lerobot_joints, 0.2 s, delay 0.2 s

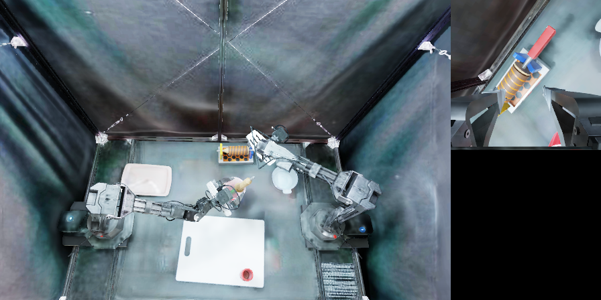R joints -35 0 12 -19 59 114, 290 -156 189, 40 9 -91, -70 -61 -36, 41. L joints 0 18 21 -65 -42 59, 128 -74 181, 58 -77 -25, 81 55 21, 61. Camera -215 12 1253, 43 -3 -90, 0 -100 4
{"right_j1.pos": -34.9, "right_j2.pos": 0.4, "right_j3.pos": 12.2, "right_j4.pos": -19.5, "right_j5.pos": 59.2, "right_j6.pos": 114.4, "right_grip.pos": 67, "left_j1.pos": -0.4, "left_j2.pos": 17.6, "left_j3.pos": 20.9, "left_j4.pos": -64.5, "left_j5.pos": -41.5, "left_j6.pos": 59.2, "left_grip.pos": 100}

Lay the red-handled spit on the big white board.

{"right_j1.pos": -39.9, "right_j2.pos": 7.3, "right_j3.pos": 11.1, "right_j4.pos": -20.4, "right_j5.pos": 61.1, "right_j6.pos": 137.0, "right_grip.pos": 66, "left_j1.pos": -0.4, "left_j2.pos": 17.6, "left_j3.pos": 20.9, "left_j4.pos": -64.5, "left_j5.pos": -41.5, "left_j6.pos": 59.1, "left_grip.pos": 100}
